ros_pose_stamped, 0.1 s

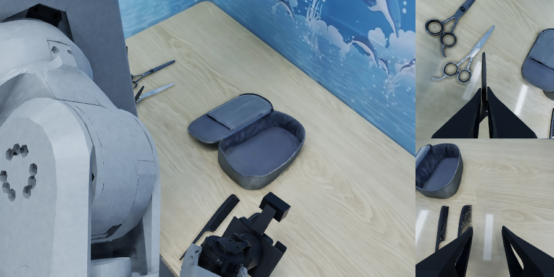R 286 -218 84, 69 12 -71, 15 -99 -2, 49. L 300 242 54, 53 -9 -84, 43 -83 35, 9. Camera -72 -476 948, 39 47 -79, 77 -64 0
right_pose: {position: {x: 0.2856, y: -0.2182, z: 0.0843}, orientation: {x: -0.922, y: -0.065, z: -0.379, w: 0.037}}
right_gripper: {position: 0.0489}
left_pose: {position: {x: 0.2996, y: 0.2423, z: 0.0541}, orientation: {x: 0.923, y: 0.266, z: 0.252, w: 0.120}}
left_gripper: {position: 0.0094}

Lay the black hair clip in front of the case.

right_gripper: {position: 0.0497}
left_pose: {position: {x: 0.2960, y: 0.2315, z: 0.0570}, orientation: {x: 0.925, y: 0.259, z: 0.251, w: 0.122}}
left_gripper: {position: 0.0030}
